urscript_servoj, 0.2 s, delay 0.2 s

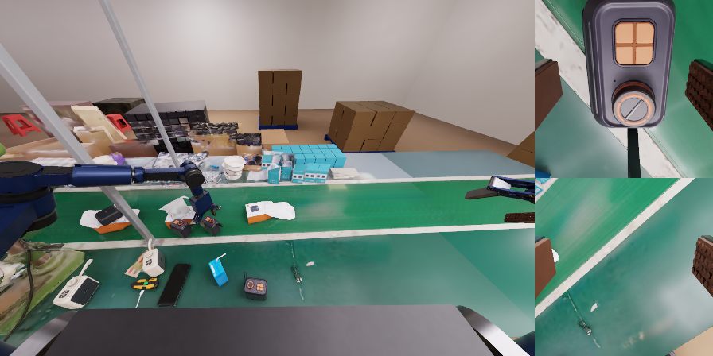R joints 99 -44 -150 -58 -146 -84, 248 -512 493, 57 -3 -82, -53 -78 -34, 75. L joints 12 51 -80 -93 67 -111, 508 307 97, -1 0 -100, 84 -54 0, 69. Torso joints 119. Base. Camera 19 1 760, 79 -1 -62, -1 -100 0
servoj([1.7241, -0.7719, -2.6213, -1.0057, -2.5412, -1.4654]) # right
rq_move(2) # right
servoj([0.2072, 0.8883, -1.4045, -1.6199, 1.1689, -1.9298]) # left
rq_move(21) # left
set_torso([0.119])
set_base([0.000, 0.000, 0.0000])

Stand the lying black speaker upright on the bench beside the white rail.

servoj([0.2492, 0.9241, -1.3646, -1.5946, 1.1376, -1.9299]) # left
rq_move(18) # left
set_base([0.000, 0.000, -0.0005])
